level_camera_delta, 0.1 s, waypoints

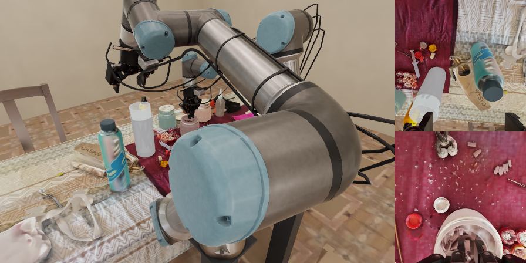R -34 566 1136, 0 100 0, -77 0 -64, 15. L -216 262 730, -30 88 36, -74 2 -67, 87. Camera 688, 0 50 86, 100 0 0

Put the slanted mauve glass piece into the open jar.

R520468470500512500515
